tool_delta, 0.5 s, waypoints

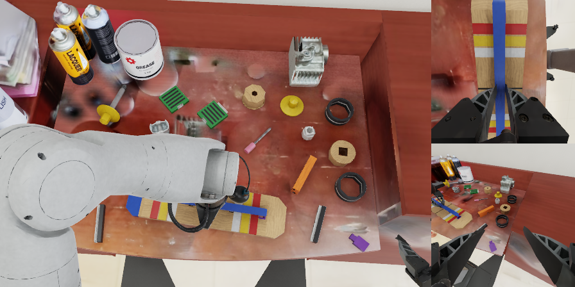R 394 774 131, -28 60 75, 94 -1 35, 82. L -10 918 219, 0 100 0, -15 0 -99, 18. Camera 972, 0 93 38, 100 0 0

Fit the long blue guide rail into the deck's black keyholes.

L502501504500500500482
